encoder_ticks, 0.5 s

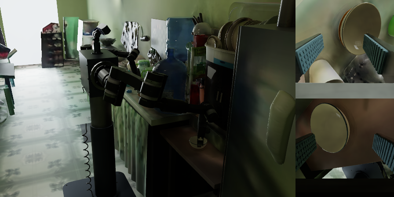R joints -17 19 -78 117 58 25, 516 -391 91, 23 45 -86, -43 -75 -50, 83. L joints -1 26 -116 120 -95 -9, 433 425 184, 35 38 -86, 57 64 51, 61. Camera -332 -1656 908, 35 87 -34, 93 -37 0
1850,2264,1158,3377,2704,2329,83,2035,2348,724,3410,962,1946,61

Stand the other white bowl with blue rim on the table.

1850,2264,1158,3377,2704,2329,84,2077,2334,722,3453,997,1935,37
